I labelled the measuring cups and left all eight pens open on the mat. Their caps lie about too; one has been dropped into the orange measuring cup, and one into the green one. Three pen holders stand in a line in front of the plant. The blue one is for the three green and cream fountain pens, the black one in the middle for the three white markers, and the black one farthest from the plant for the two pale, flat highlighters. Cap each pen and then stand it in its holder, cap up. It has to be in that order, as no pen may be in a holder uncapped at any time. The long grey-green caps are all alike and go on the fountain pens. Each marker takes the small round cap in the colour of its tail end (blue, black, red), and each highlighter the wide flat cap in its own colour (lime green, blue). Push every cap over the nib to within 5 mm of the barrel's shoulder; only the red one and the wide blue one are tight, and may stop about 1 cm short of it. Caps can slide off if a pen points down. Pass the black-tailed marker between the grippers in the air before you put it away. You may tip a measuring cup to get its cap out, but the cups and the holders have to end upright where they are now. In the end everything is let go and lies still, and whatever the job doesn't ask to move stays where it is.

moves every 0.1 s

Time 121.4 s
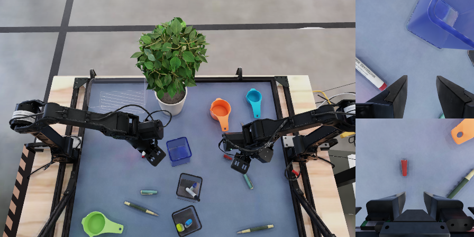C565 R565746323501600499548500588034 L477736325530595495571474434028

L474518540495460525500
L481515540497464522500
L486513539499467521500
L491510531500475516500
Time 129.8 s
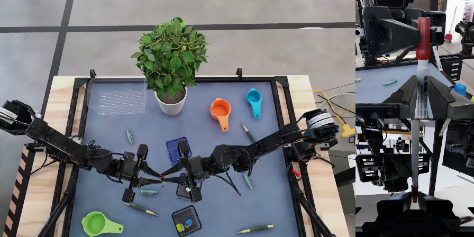C565 R488692290403493477523503403011 L489703290597504476476500403010

R500512500501500497490 L501497501
R500512501501500497490 L501497500
R499513501501500497490 L500496501
R499513501501501496490
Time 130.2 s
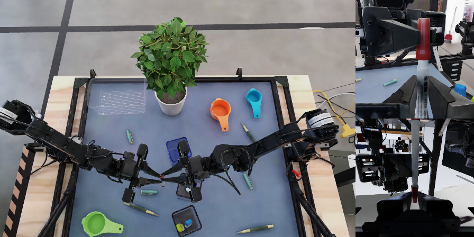C565 R488692290403493476524503403011 L489702290597504476476500403010

R499513501501501496490
R499512501501500497490
R500513501501500497490
R500513501501500497490
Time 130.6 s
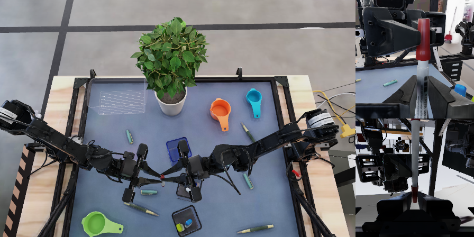C565 R488692290403493477523503403011 L489702290597504476476500403010

R500513500501500496490
R499513500501501496490
R499512500501501497490
R500510500501500497490
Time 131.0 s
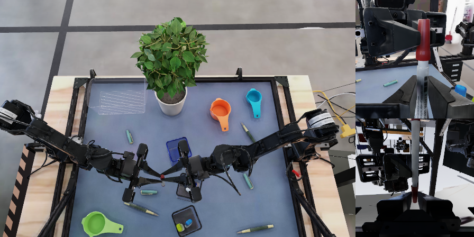C565 R488692290403493477523503403011 L489702291597503476476500403010

R500505500500500497490
R499501500500500497490
R499498501499500497490
R500495501
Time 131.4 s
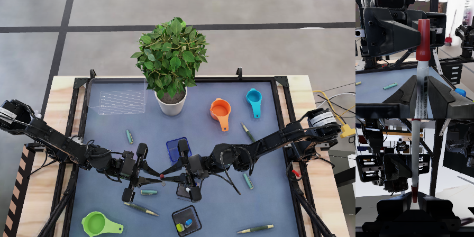C565 R488690290403495477523502403011 L489700291597501476476499403010

R501495501499500498524 L500503500
R501495501499500499524 L500504500
R509499501500500498519 L505503498501499502490
R517496503501500499500 L510505498501498504490
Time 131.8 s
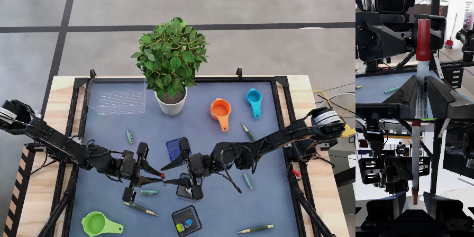C565 R490689291403499477523501403034 L491698291597500477477499403010

R532500504507498494500 L522503497502495507490
R543502504513496490500 L531502496503492509490
R554507502521493486500 L542501494504489512490
R559513499526490483500 L549502493505487514490
